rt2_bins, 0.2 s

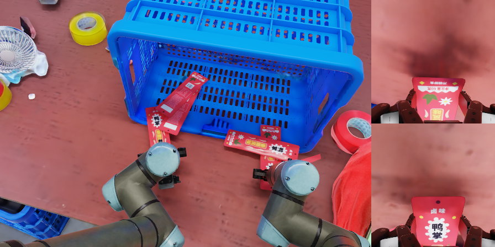R 676 -268 35, 41 5 -91, -11 99 0, 65. L 662 79 41, 46 20 -87, -41 91 0, 65. Camera 218 -114 965, 52 13 -84, 25 -97 0

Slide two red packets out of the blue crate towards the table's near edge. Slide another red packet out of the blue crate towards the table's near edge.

0 93 126 128 128 128 128 150 93 125 128 128 128 128 151
